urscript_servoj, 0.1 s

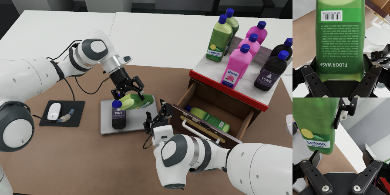R joints 18 -3 32 -139 -129 130 100, 486 3 212, 96 23 -14, 26 -62 74, 88. L joints 8 28 -33 -87 -31 87 -11, 497 88 205, -58 -55 -61, 12 -79 60, 84. Camera -4 -7 924, 60 6 -80, 8 -100 -1
servoj([0.3096, -0.0469, 0.5515, -2.4208, -2.2440, 2.2618, 1.7499]) # right
rq_move(0) # right
servoj([0.1354, 0.4872, -0.5810, -1.5225, -0.5400, 1.5156, -0.1979]) # left
rq_move(11) # left

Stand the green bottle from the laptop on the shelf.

servoj([0.3022, 0.0297, 0.5330, -2.3557, -2.2766, 2.3201, 1.7035]) # right
rq_move(1) # right
servoj([0.1598, 0.5663, -0.6059, -1.4167, -0.6204, 1.4332, -0.1803]) # left
rq_move(75) # left
